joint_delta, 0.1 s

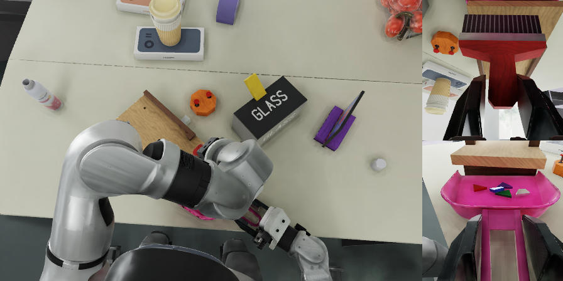R joints 16 -32 12 -7 20 -16 50, 184 -59 40, 42 90 -12, 91 -42 -1, 34. L joints -138 18 -101 -16 -36 65 -75, 239 18 177, 30 39 -87, -82 57 -3, 24. Camera 70 -22 728, 34 6 -94, 16 -99 0

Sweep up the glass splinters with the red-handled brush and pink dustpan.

R500500500500500500500466 L503504495501500499500476
